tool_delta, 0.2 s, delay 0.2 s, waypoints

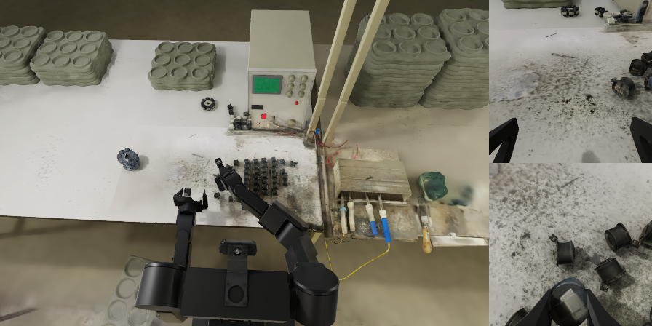R -118 1191 631, -31 80 51, 85 0 52, 27. L -248 1175 557, 3 32 95, 100 2 -4, 99. Camera 1268, -1 86 52, 100 1 0

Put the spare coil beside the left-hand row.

R478494542497496504485
